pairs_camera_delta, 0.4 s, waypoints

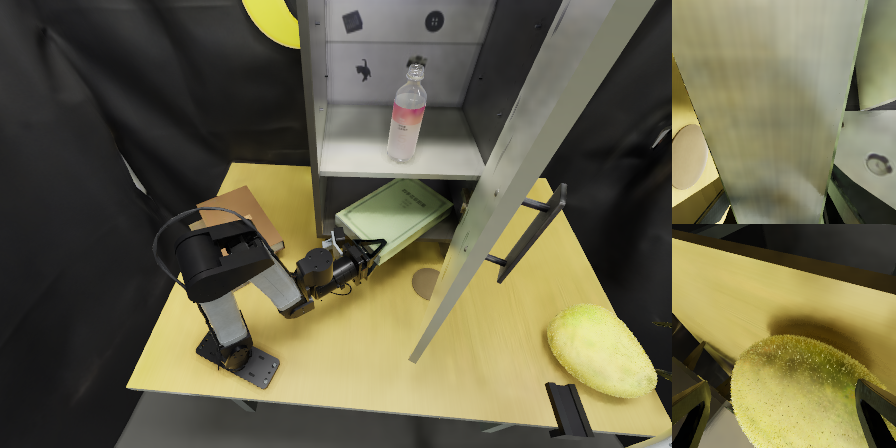R 699 265 667, -39 3 92, -13 99 -8, 97. L 106 61 756, 83 -43 35, 0 -64 -77, 45. Camera 781, 0 -64 -77

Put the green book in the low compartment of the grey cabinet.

R: position x=-2 y=-5 z=+4 rotation rx=+1.9 ry=-1.0 rz=-0.7 grip=+1 | L: position x=+0 y=-1 z=-2 rotation rx=+0.2 ry=+0.1 rz=-0.1 grip=+43
